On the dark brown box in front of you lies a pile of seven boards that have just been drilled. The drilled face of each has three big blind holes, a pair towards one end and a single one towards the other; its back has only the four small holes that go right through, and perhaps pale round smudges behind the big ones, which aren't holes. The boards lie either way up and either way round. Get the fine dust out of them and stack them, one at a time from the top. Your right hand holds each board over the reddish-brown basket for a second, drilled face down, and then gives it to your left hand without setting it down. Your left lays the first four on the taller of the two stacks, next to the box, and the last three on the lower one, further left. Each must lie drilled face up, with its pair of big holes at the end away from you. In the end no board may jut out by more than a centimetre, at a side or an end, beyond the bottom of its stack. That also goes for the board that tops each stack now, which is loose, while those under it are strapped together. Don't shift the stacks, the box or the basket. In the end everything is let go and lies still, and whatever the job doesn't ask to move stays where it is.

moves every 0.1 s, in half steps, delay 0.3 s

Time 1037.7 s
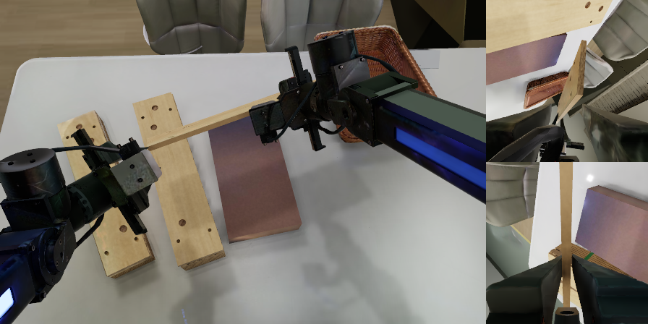C567 R518641339464578551528561426008 L463635308551553567457448574035

R499490512506500499492 L542498523503506508500
R499490512506500499492 L551500530503508510500
R499492510506500499492 L570496538505512511500
R499496506 L546498521501508506500
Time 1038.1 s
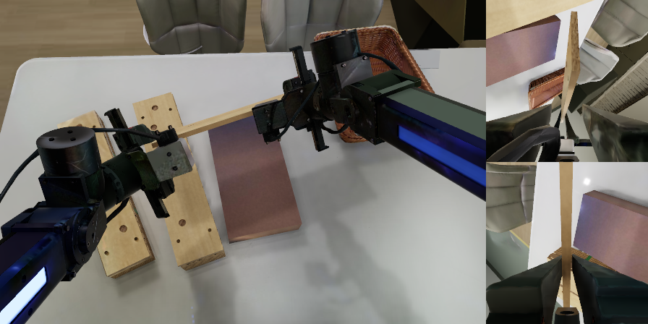C567 R520641339467579551527560425008 L473633314552554566468440573035

R500498504 L530516521
L523530529
L527532529
L520516518
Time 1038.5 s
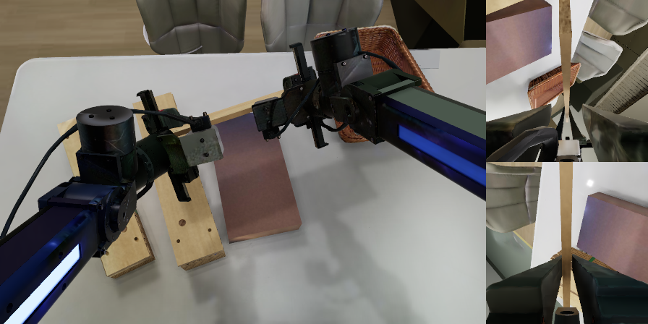C567 R520640340467578553527562426008 L483632320552555565476436573035

L518510516
L516512518
L516516516
L515514512
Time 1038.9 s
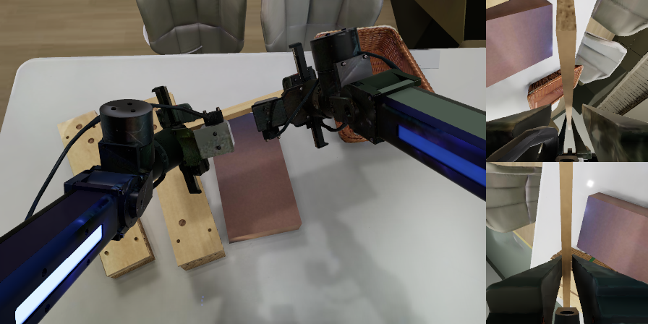C567 R520640340467578554527562427008 L486637324552556565477436573035

L513510509
L513510509
L513510511
L513510511
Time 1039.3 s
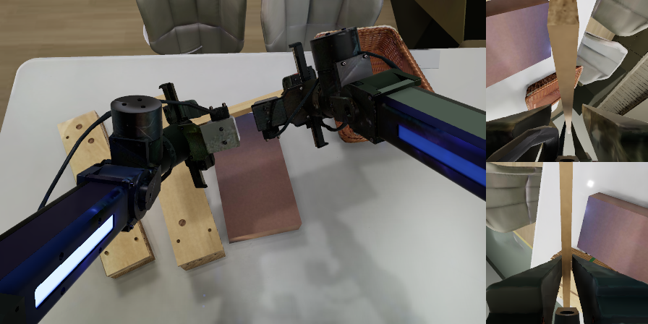C567 R520640340467578554527562427008 L488639327552556565477436573035

L512508505
L508504501
L506502501
L504502500
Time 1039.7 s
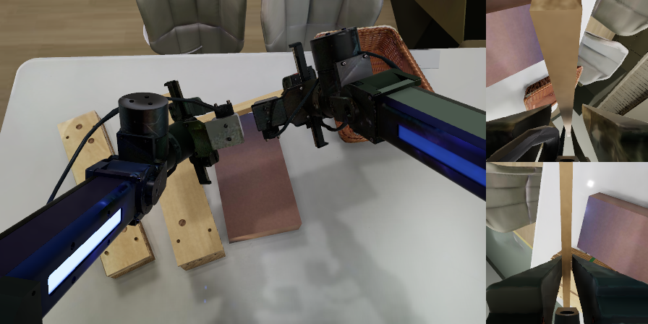C567 R520640340467578554527562427008 L490640329552556565477436573035

L504504500
L504504498
L504502498
hold
hold
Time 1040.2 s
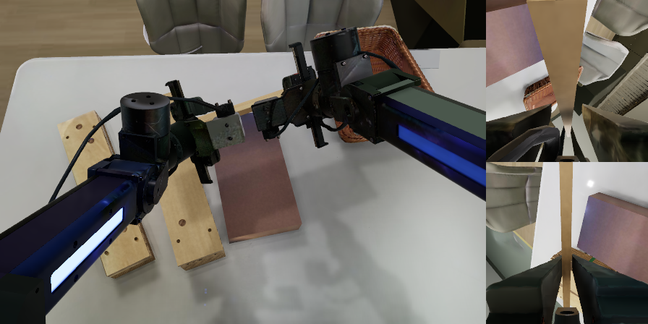C567 R520640340467578554527562427008 L490641329552556565476436573035

hold
hold
L502500500500500500465
L500500500500500500465
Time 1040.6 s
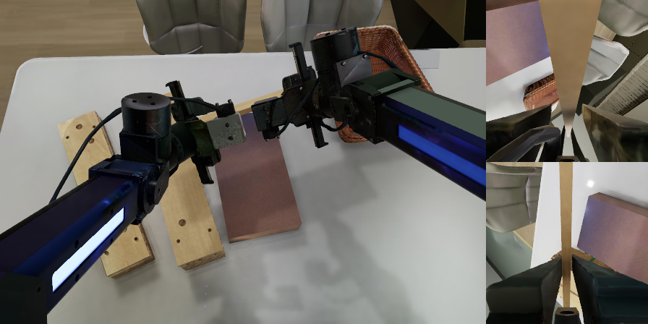C567 R520640340467578554527562427008 L490641329552556565476437574035

L500500500500500500479
L500502500500500500493
L500502500502502502493
L500500500502502502493
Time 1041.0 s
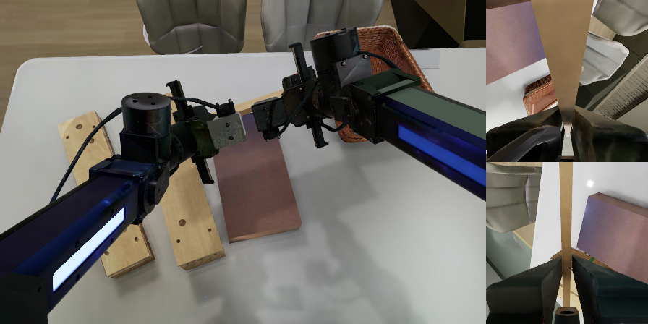C567 R520640340467578554528562427008 L491641329552555565475437574008

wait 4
R500500500500500500540
R500500500500500500540
R500500498500500500540
R503506494498500500540 L500492502
R503508492496500498526 L502490504
R503506494496500498512 L502490504
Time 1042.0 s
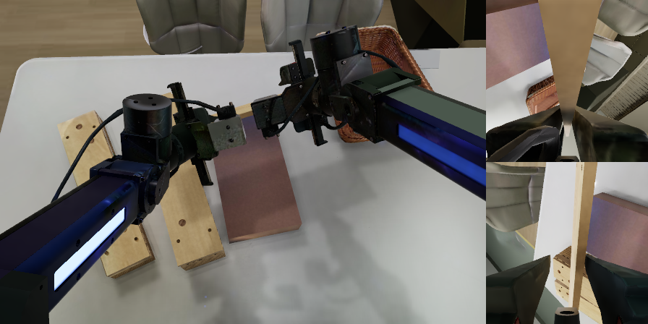C567 R519639341467577555527564428043 L491642329552557564478437574008

R502504496 L500492504
L500494502
hold
R507490491
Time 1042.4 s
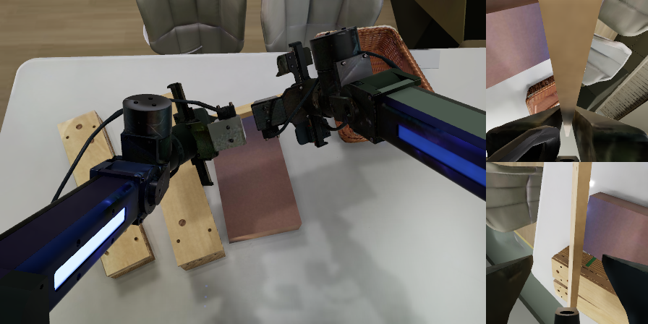C567 R520640341467577554527563427075 L491642329552556564477437574008

R512478481
R522458468 L478512502
R526446461 L455526503
R521462470 L457524503
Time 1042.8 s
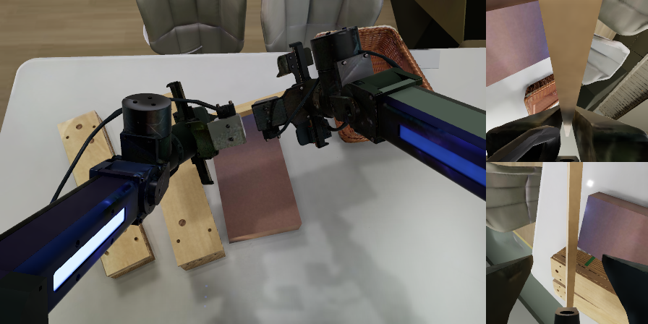C567 R520638339467578554527562427075 L491641329552556565476437574008

R530470485500512500500 L453514487495494493493
R541474492498524500500 L449500470492488485493
R546468499498528500500 L449494466490488481493
R546466499500530500500 L439490469492484481493
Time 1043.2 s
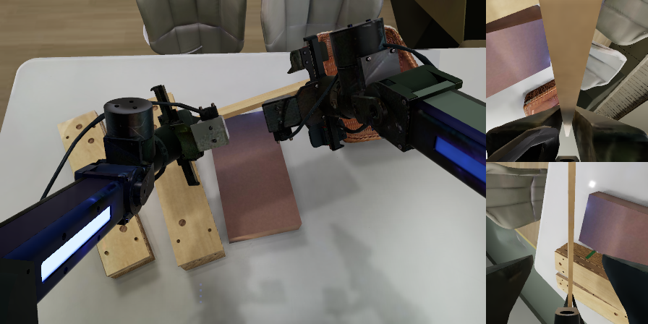C567 R524630334467577555526563427075 L483644330550556566474437573008

R548466499500532500500 L440488463492486481493
R548464499500532500500 L442488460490486481493
R532478499498522500500 L440488461490486481493
R516490500500510500500 L440488459490486479493
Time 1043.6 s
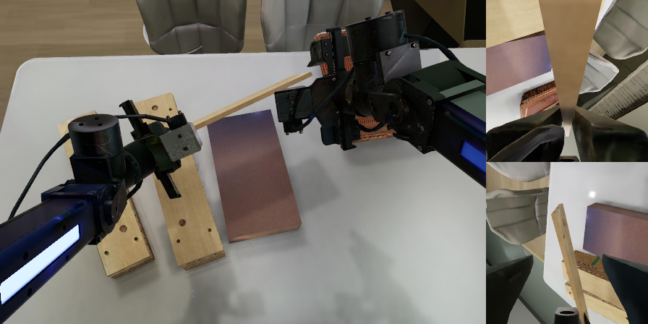C567 R531624333476577559515563424075 L472644323549555568461444573008

R506498501 L440490459490486479493
R506498503 L467492474479464453493
R506498503 L491496489468440426493
R506498503 L504498500462426405493
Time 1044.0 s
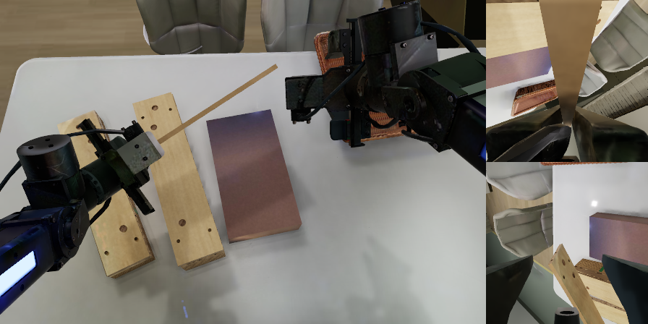C567 R535620333482577561507562422075 L460641316548553570447454571008

R504498502 L499496506463422399493
L497492508465424396493
L493494505467424396493
L474514495478446423493
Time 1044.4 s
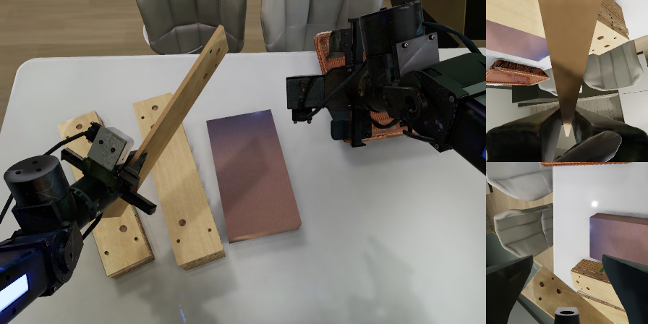C567 R536620333483577561506563422075 L458641313543547577414497550008

L451532487489466455493
L438544479495480473493
L440542477496484479493
L446538478498488480493
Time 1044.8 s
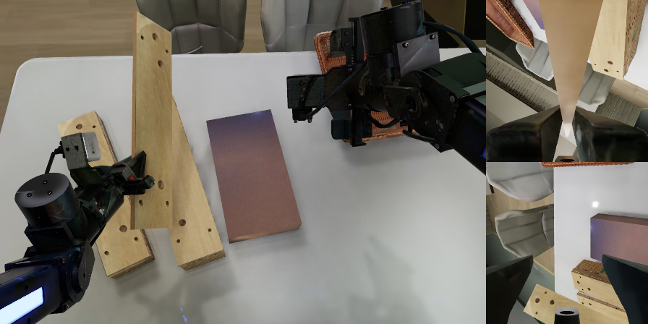C567 R536620334483577561506563423075 L456643312535541584415553509008

L446538478500488480493
L444542476500488480493
L444542476498488480493
L446540476498488480493
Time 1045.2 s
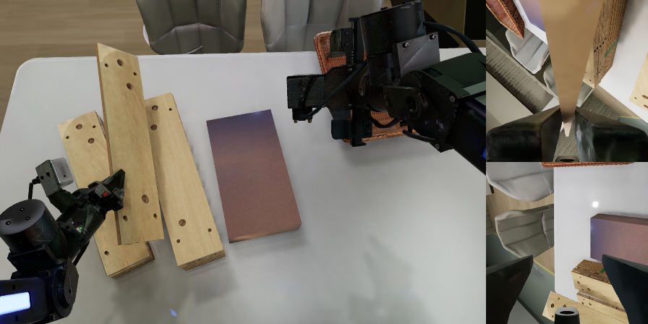C567 R536620334483577561506563423075 L444652308531540586424565497008

L446542476498488480493
L448544476500488480493
L454538481500490482493
L475518491501494490493
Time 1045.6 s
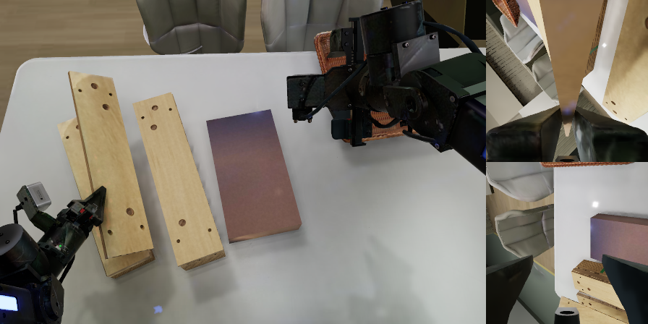C567 R536620334483577561506563423075 L434661303529538588436576488008

L485516494501494490493
L488522495502494486493
L485530490500492484493
L485524494499492488493
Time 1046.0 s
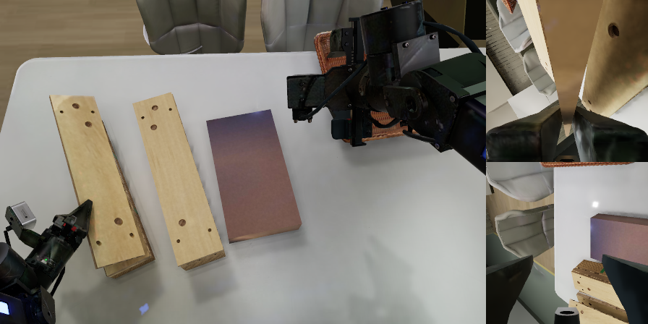C567 R536620334483577561506563423075 L426667300527536589446582483008

L492516499
L496514500
L498516498
L498516498
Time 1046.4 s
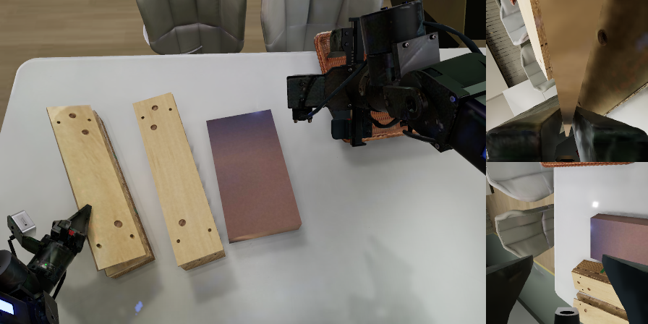C567 R536620334483577561506563423075 L424672299525535590455587479008

L498516498
L498514498
L500508498
hold
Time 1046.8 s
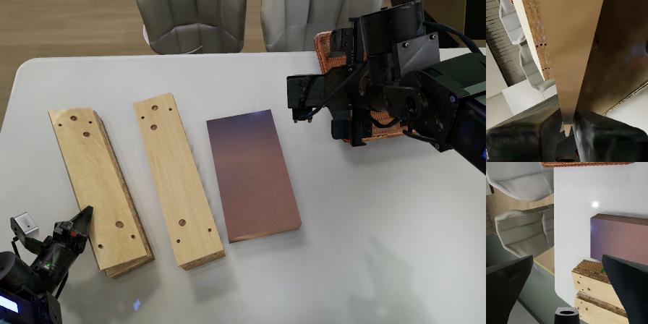C567 R536620334483577561506563423075 L424675299526535590456587479008

hold
hold
hold
L500510498502502502540
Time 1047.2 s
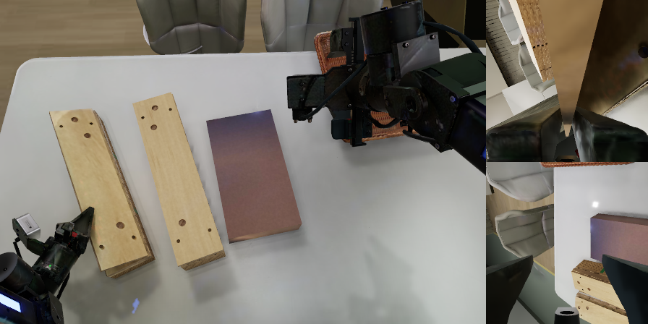C567 R536620334483577561506563423075 L424676299525534590456587479008

L500516498500502502540
L498514498498500502540
L498512496496498500530
L500514496489498513516
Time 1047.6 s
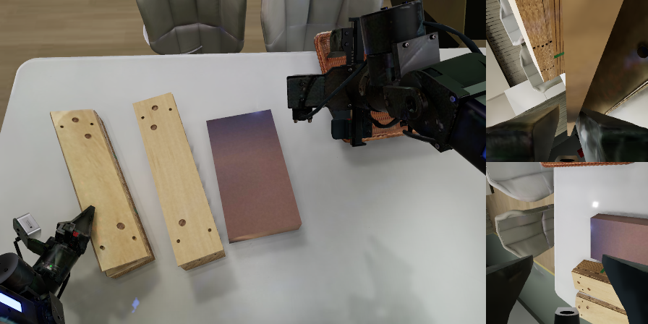C567 R536620334483577561506563423075 L424677299526533591455587481026

L500516498481498528507
L500520498476496538500
L501526494476496540500
L482526482479496528500
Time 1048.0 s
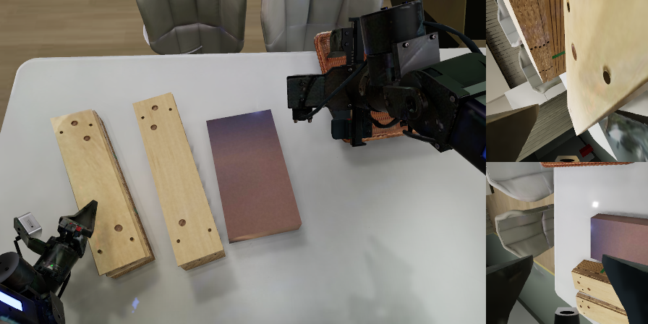C567 R536620334483577561506563423075 L424677299525536590450584480065

L463524474484496518500
L456526479484496516500
L467528490484498518500
L474530521484498516500
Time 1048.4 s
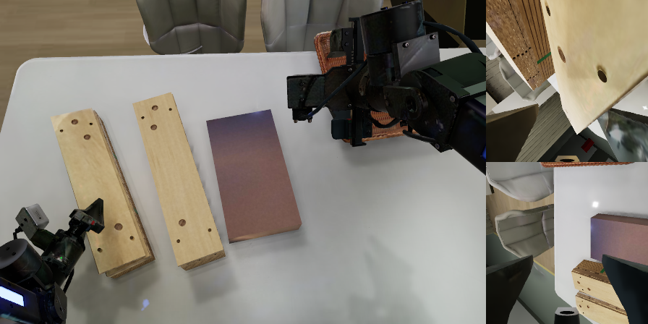C567 R536620334483577561506563423075 L423678299516548586434570473066

L476534538485498512500
L482532534487498509500
L491528523487498505500
L494522519488496501500
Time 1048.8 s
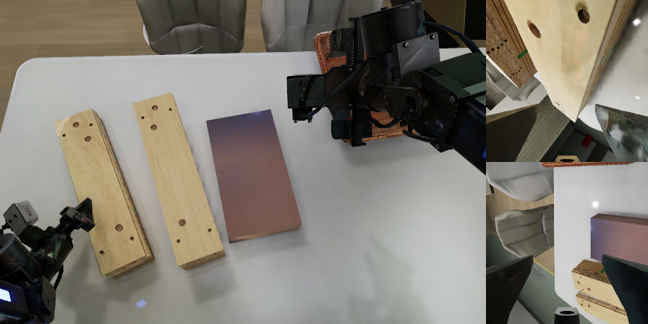C567 R536620334483577561506563423075 L416680302510553584427562470066

L496518520490496499500
L497520510490496497500
L504522498490496497500
L511520495490496497500
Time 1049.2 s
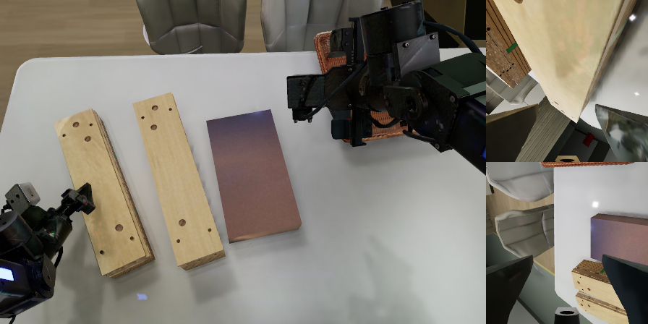C567 R536620334483577561506563423075 L414681310508554584425558470066

L511518493490496499500
L511518495490496499500
L509516495492496499500
L513512495492496497500
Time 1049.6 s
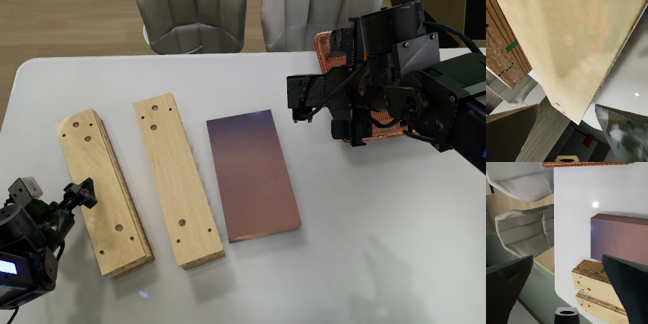C567 R536620334483577561506563423075 L416682312509555583425558470066

L513510495492496497500
L511510495492498497500
L507512491492498497500
L505514490492498497500
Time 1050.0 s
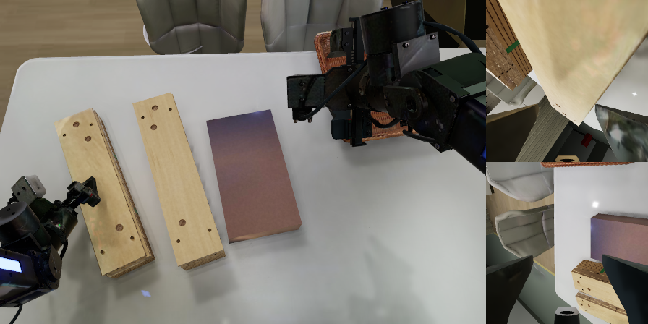C567 R536620334483577561506563423075 L416682313507555583425558468066

L505514490492498497500
L503514490492498497500
L503514490492498497500
L503514490494498497500
L501510492
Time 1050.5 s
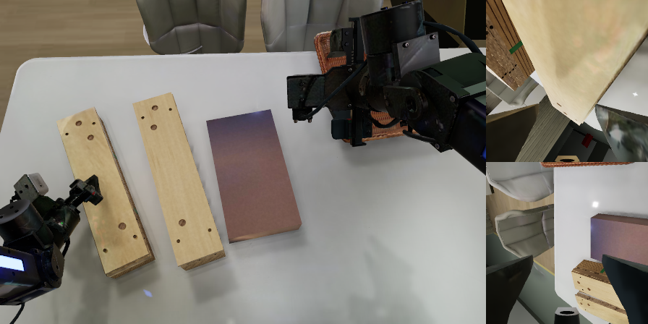C567 R536620334483577561506563423075 L417681313508555583425558468066

L501508494
L501508494
L501508494
L500508496
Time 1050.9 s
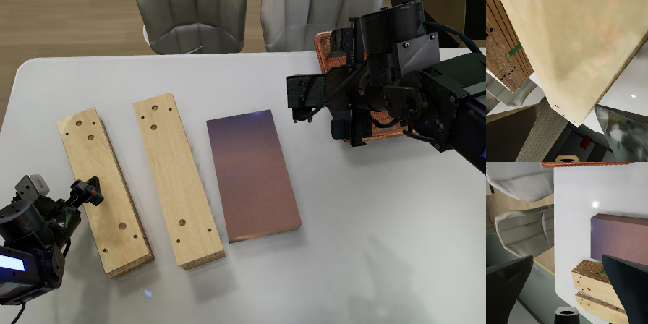C567 R536620334483577561506563423075 L418682313508556582425558467066

L500506496
L500506496
L502506496
L500506496
L500504498
L502504498
L502504498
L500504498
L500504496
L500504498
L502504498
L500504498
L500504498
L500504498
L485488488
L470474481
L454454475
L449428486508500505500
L454406495513504507500
L457406489511504507500
